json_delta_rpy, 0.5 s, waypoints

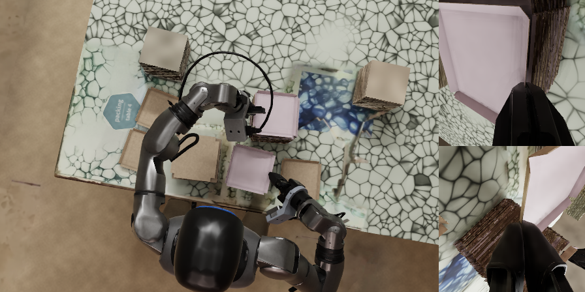R 175 -124 94, 47 61 -64, 6 71 71, 0. L 322 -46 141, 3 -48 -88, -8 87 -48, 0. Camera 122 10 1201, 9 1 -100, 17 -99 0

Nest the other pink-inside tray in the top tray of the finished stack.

{"right": {"position": {"x": 1.0, "y": -0.3, "z": 3.5}, "rotation": {"roll": 0.5, "pitch": -0.6, "yaw": -0.2}}, "left": {"position": {"x": 0.0, "y": -0.6, "z": 0.9}, "rotation": {"roll": -0.6, "pitch": -0.3, "yaw": 0.0}}}
